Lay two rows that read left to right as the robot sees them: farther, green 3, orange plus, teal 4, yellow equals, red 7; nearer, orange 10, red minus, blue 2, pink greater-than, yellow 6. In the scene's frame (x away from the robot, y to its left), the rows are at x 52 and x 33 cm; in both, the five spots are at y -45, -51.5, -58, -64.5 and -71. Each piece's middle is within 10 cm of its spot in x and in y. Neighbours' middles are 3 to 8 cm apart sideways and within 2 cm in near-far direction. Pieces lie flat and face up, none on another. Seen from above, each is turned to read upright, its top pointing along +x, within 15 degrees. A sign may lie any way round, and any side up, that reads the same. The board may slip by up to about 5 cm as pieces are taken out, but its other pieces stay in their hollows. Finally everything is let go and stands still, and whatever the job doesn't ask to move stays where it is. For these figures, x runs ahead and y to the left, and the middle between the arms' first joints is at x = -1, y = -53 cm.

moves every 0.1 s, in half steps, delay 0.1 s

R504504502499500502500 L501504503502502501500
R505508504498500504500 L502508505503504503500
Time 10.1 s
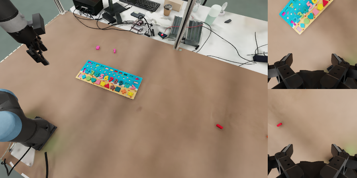C563 R640615234502600500537500407085 L398613350501600499539499408085

R522528516 L509532519501514503461
R537546524 L515554530499522502461
R560574538 L526586548500534500462
R572590545 L531602556500540500476
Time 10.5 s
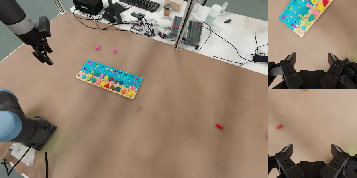C563 R645620237501600500537500407085 L401619355501600500531500405063

R580604553 L533618566499546502490
R582606554 L534620569499548502500
R582606554 L534622569499548502500
R582606552 L533622566499548502500
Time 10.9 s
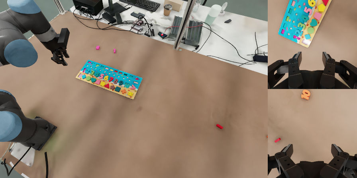C563 R659637247501600500537500407085 L407638367501600501503501400046

R580606551 L531622565499546502500
R580604551 L532622563499546502500
R568588544 L525620554497540501500
R557572535 L519618543497532501500
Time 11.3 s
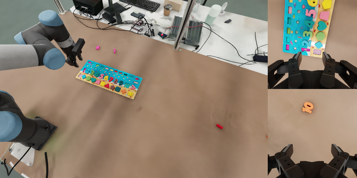C563 R674655257500600500537500407085 L414659379501600501474501403046

R533544520 L509600525497520501500
R519526512 L504584512499510502500
R504510502 L497552501
R502506501 L496532498
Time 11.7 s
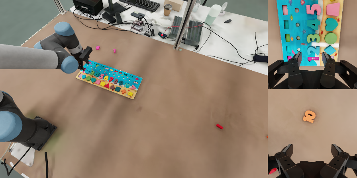C563 R680663261500600500537500407085 L417675384501600501462501407046

L495512496
L495510496
L496506494
L495506496
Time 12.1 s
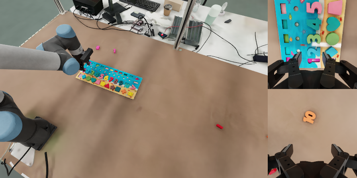C563 R680663261500600500537500407085 L417677384501600501462501407046

L495504496
L495504496
L497504497
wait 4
R502502501500502500500 L498510499
R506504502500504500500 L498520499
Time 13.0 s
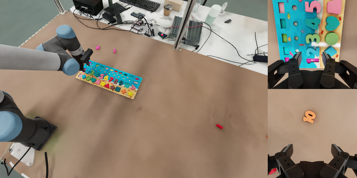C563 R680663261500600500537500407085 L416678384500600500462500407046

R520516510500516500470 L496532498
R533524520500526500470 L496538498
R550540530500540500470 L496536500
R559546536500546500485 L497530501
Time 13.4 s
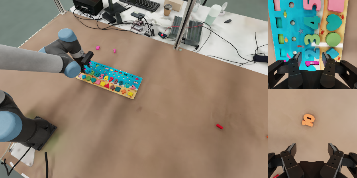C563 R683667263499600499527500404063 L416683383500600500462500407046

R559554536501544498500 L497518501
R551552532501538498500 L500512500
R533546520501522498500 L500504500
R521536513500514500500
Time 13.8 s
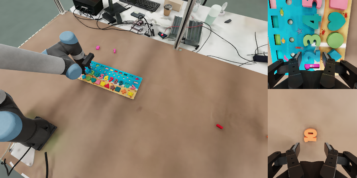C563 R692676268499600499502499400055 L416687383500600500462500407046

R508520506 L500500500500500500460
R506510502 L500498500500500500460
R504500502 L500496500500500500460
R504500502 L500496500500500500466
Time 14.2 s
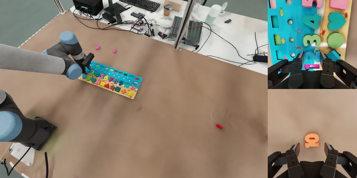C563 R694680269499600499498499400055 L416687383500600500462500407033

L500490500500500500467
R503498503 L499486502500500500467
L499474502500500500467
L501468503
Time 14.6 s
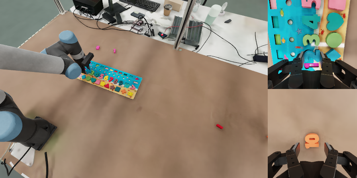C563 R694680269499600499498499400055 L415685383500600500462500407033

L503466503
L503468503
L503480503
L503488503
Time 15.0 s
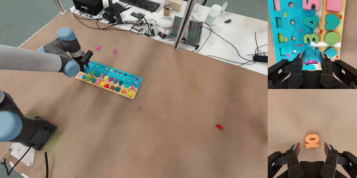C563 R694680269499600499498499400055 L415681383499600499462499407033

L503494503
L503496503
L503496503
L503496503
L501496503
hold
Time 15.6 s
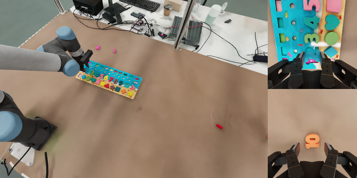C563 R694680269500600499498499400055 L415680383500600500462500407033

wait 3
R501508498 L506496496
R501514498 L509494493
R499524497501502498500 L533490473
R499528497 L553486455
R497530497 L587486426
R499528497 L604490411500502500490
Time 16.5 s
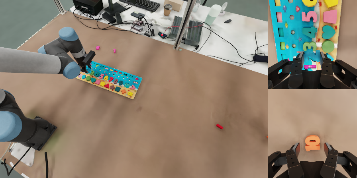C563 R695684269501600500497500400055 L422677378500600500462500407033

R497520497 L619498398
R497514497 L619500396
R497506497 L620502394500502500490
R497506497 L622502395
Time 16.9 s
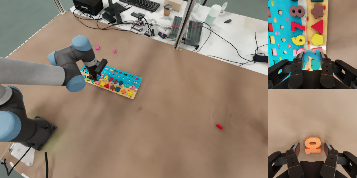C563 R695687269501600500497500400055 L443676361500600500461500408033

R497502497499502502460 L621504397
R497500497499502502460 L623504398
R499500497499500502460 L621504397499502502490
R501498498500500500460 L622504395
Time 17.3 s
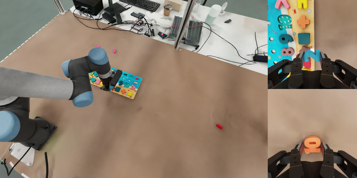C563 R694687269500600500496500400037 L465676343501600500461501408033

R501498498500500500467 L621504397
R499498497500500500467 L621504397500502500490
R499494497500500500467 L621506397
R501488498 L622506395
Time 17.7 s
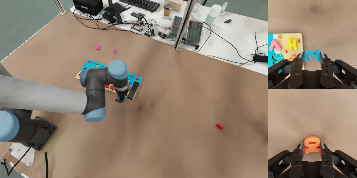C563 R694687269500600500497500400032 L487676324501600500460500409033

R501476498 L622506395499502502490
R500466500 L621506397
R500464500 L619510398
R502468501 L616514399
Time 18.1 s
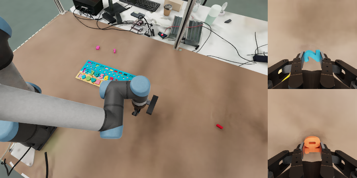C563 R694684269499600499496499400032 L510676306501600500459500409033

R503480499 L597522413499502502490
R503488499 L580530429
R503494499 L546536457
R502494501 L526538474
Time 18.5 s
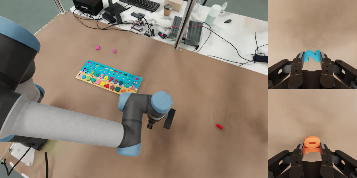C563 R694681269499600499496499400032 L527679292501600500458500409033

R502494501 L506536490
R502496501 L502534494
R500496500 L500526496
L497522497
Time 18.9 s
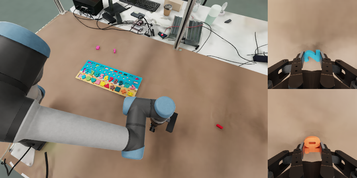C563 R694681269500600500496500400032 L529684290501600500458500409033

L497516497
L497514497
L497510497502500501517
L497510497502500501517
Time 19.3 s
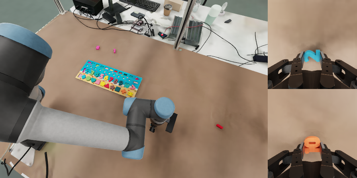C563 R694680269500600500496500400032 L529685290501600500458500409033

L496508498502500501517
L498506499499502502513
hold
hold
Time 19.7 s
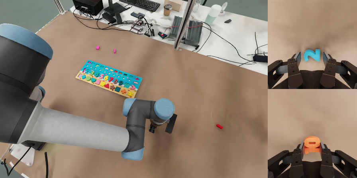C563 R694680269500600500496500400032 L529686290500600500457500410050

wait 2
R496498500 L500488500
R488494502 L500476500
R458488506500502500490 L496454505
R432484513500504500490 L492442508
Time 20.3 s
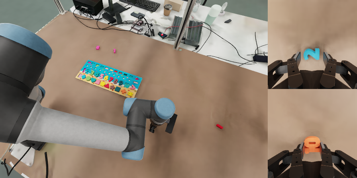C563 R693680269500600500496500400032 L528684290499600500457500410050

R390484519500506500490 L471442527
R370486521500508500490 L452452543501498498500
R351494524500508500490 L420470573
R350498526500508500490 L403482587
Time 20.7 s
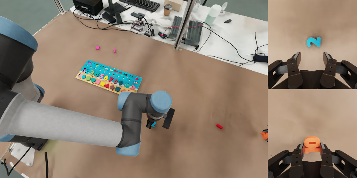C563 R674677272500600500492500400032 L522676295499600500458500409050

R348500527500508500490 L388492601
R346500526500508500490 L387492600498498499500
R346500526500508500490 L384492601
R348500527500508500490 L384494601
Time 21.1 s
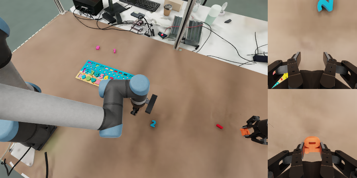C563 R647677277500600500487500401032 L503675312499600500458500409050

R348500527502510501490 L384494601501498498500
R348500527502510501490 L386494602
R347502525500508500490 L386494602
R347500525500508500490 L386494602
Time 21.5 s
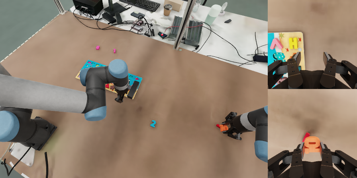C563 R620677282500600500481500402032 L482675330499600500460500409050

R347502525500508500490 L384494601501498498500
R348502527500510500490 L384494601
R348504527500508500490 L383496603
R348504527500508500490 L383496603
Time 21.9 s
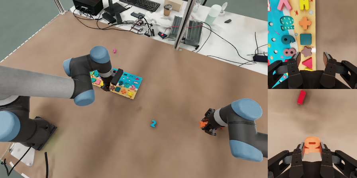C563 R593676287500600500475500403032 L461675348500600500460500408050

R348504527500508500490 L384496601500498500500
R348504527498510499490 L384496601
R348504527498510499490 L388498596
R347506525498508499490 L390498592
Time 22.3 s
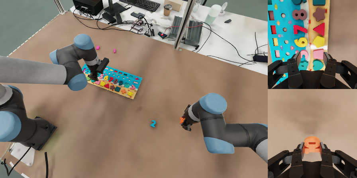C563 R565676292500600501470501405032 L440675366500600500461500408050

R348506525499508502490 L413504572500498500500
R347506525499508502490 L435510557
R348506527500510500490 L467516532
R346506526498508499490 L483518519
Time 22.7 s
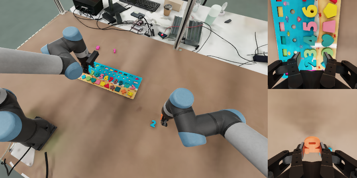C563 R538676296499600501465500406032 L425676378499600500462500407050

R350510526498508499490 L498514506
R352514522498508499490 L498512504
R375524519500508500490 L499506502
R396530515
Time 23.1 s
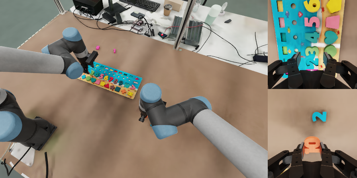C563 R512677301500600500460500409032 L424679380500600500462500407050

R438536509
R464538504498502499490
R489538500
R494536500
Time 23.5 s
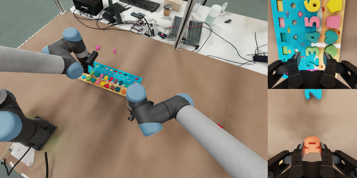C563 R501681303500600500458500409032 L424679380500600500462500407050

R496528498
R496524498
R499516497
R499514497
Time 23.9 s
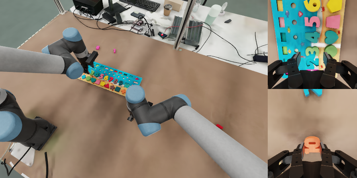C563 R501685303500600500457500410032 L424679380500600500462500407050

R499510497498500499517
R499510497500500500517
R499510497500500500517
R499510497500498500512
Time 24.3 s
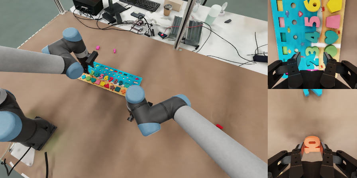C563 R501685303500600500457500410043 L424679380500600500462500407050

R498504499
hold
hold
hold
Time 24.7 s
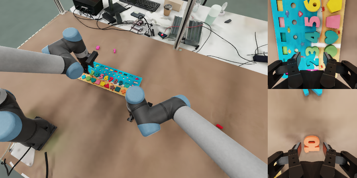C563 R500686303500600500458500409049 L424679380500600500462500407050

hold
R500490500 L498508499500500500492
R500478500 L498516499500500500492
R505458498 L498526499500500500492
R511442500 L500530500
R541442495500502500481 L500530500
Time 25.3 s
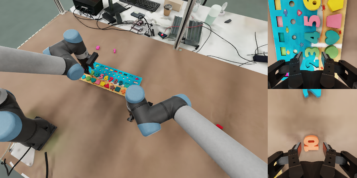C563 R501683302500600500458500409049 L424682380500600500462500407042

R570450494500504500481 L500526500
R611468488500506500481 L500518500
R634480485502508501494 L500512500
R653490482502508501500 L500504500
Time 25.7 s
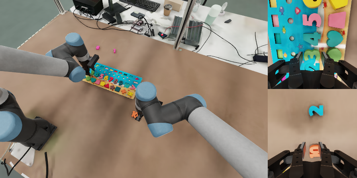C563 R514676301500600499456499410030 L424686380500600500462500407042

R656492481502508501500
R656492481502506501500 L500498500500500500460
R656492481502508501500 L500498500500500500460
R656490481502508501500 L500496500500500500460
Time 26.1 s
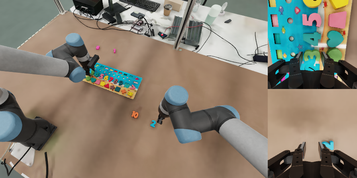C563 R542676297500600499452499412029 L424687380500600500462500407037

R657492481502508501500 L500496500500500500467
R656492479502508501500 L500490500501500498467
R656494479500508500500 L500486500501500498467
R656494479500508500500 L500476500
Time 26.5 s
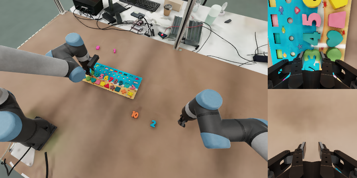C563 R569676293500600500447499415029 L423686380500600500462500407033

R656494479500506500500 L502468501
R656494479503508499500 L504466502
R656494479503508499500 L504470502
R650496478503508499500 L502482501
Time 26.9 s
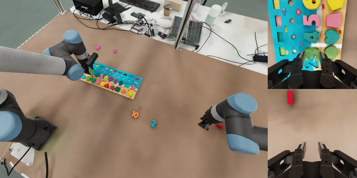C563 R597676290500600499444499417029 L423682380500600500462500407033

R646496479500506500500 L504488502
R614502483 L504494502
R590508488500504500500 L504496502
R546514493 L504496502
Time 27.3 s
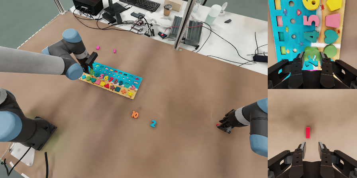C563 R621676287500600499441500420029 L423680380500600500462500407033

R526518496 L504496502
R506516496 L502496501
R503514497
R502506496
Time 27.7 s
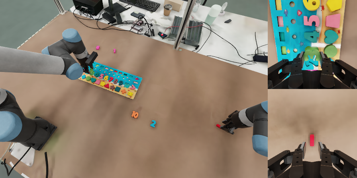C563 R625679286500600500440500420029 L423680380500600500462500407033

R501504498
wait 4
R503506499 L507498499
R503514499 L512494496
R503524499 L541488485
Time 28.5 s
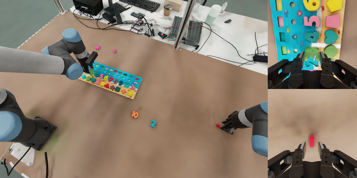C563 R625680286500600500440500420029 L424680380500600500462500407033

R503530499 L565486475
R501530498 L605486462
R501528498 L625490455
R501520498 L642496445499502502490
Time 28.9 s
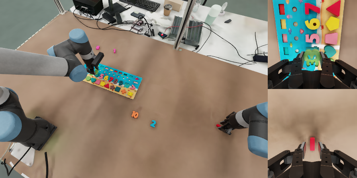C563 R626685286500600500440500420029 L437677375501600500462501407033

R501514498 L645502444
R501506498 L645504444499504502490
R499504497 L645506444
R501502498500498500471 L645506444
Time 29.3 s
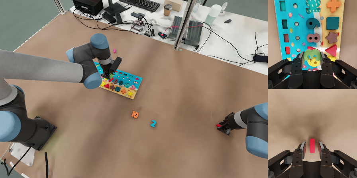C563 R626687286500600500440500420029 L463676365500600500461500408033

R501500498500498500471 L645506444500502500490
R500498500500500500471 L644506446
R500498500500500500485 L645506444499504502490
R500498500500500500491 L644510446
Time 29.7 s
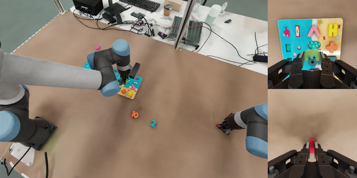C563 R626687286500600500440500420009 L490676355501600500460501408033

R500496500500500500491 L641514444
R500492500500500500491 L617524454500502500490
R500486500 L597530460
R499476502 L557536478
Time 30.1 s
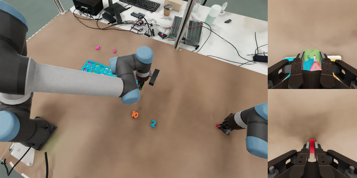C563 R626687285500600499440499420009 L514678346501600500458500409033

R501466503 L532538485
R500464504 L509538495
R502468505 L503536497
R502480505 L500528500
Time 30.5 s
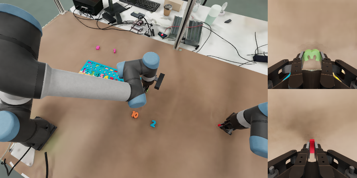C563 R626682285500600499440499420009 L520683344501600500458500409033

R503488503 L498522499
R501492503 L498516499
R501492503 L496512498
R501494503 L496512498499502502517
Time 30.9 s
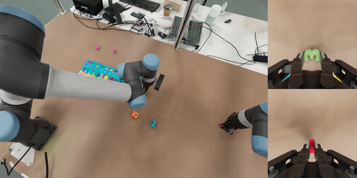C563 R626681285500600499440499420009 L520685344501600500458500409033

R501496503 L496510498499502502517
R501496503 L498510499499500502517
R501496503 L498508499499500502513
L498506499
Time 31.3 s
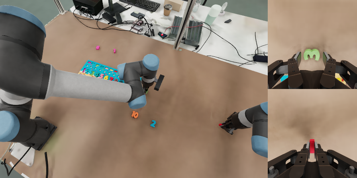C563 R626680286500600500440500420009 L520686344500600500458500409049

hold
hold
hold
R493496501 L499488502
R488494502 L500476500
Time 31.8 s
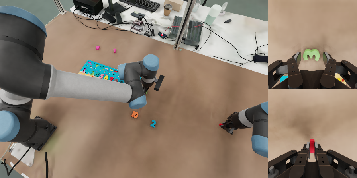C563 R626680286500600500440500420009 L520686344500600500457500410050

R459488505 L495454502
R435484505500496500491 L491442505
R394484510 L465440516
R372486511500492500491 L442450524501498498500
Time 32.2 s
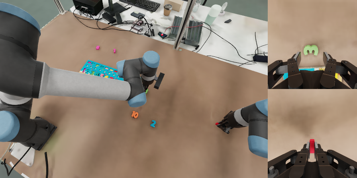C563 R618678286500600500441500419009 L518680344499600499457499410050

R353492514500492500491 L404470538
R351496513500492500491 L387482546
R350500515500494500491 L370492552501498498500
R349504513500494500491 L367492553
